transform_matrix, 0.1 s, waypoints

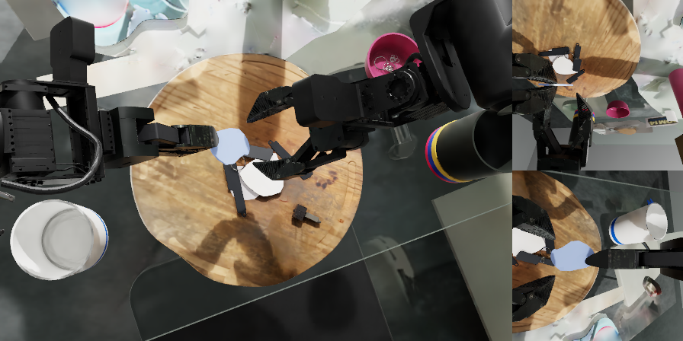R 293 -1 141, 11 61 -79, 98 -19 -1, 57. L 307 59 168, -14 -76 -64, -12 -63 77, 3. Camera 203 141 867, 7 -18 -98, -32 -94 15
right matrix: 0.156 0.981 0.112 0.293 0.772 -0.192 0.605 -0.001 0.616 -0.008 -0.788 0.141; gripper: 0.057
left matrix: 0.983 -0.118 -0.143 0.307 -0.185 -0.627 -0.757 0.059 0.000 0.770 -0.638 0.168; gripper: 0.003

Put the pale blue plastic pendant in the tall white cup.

right matrix: 0.152 0.983 0.103 0.295 0.825 -0.184 0.534 -0.010 0.544 0.004 -0.839 0.159; gripper: 0.058
left matrix: 0.983 -0.126 -0.136 0.314 -0.185 -0.633 -0.752 0.083 0.009 0.764 -0.645 0.187; gripper: 0.000
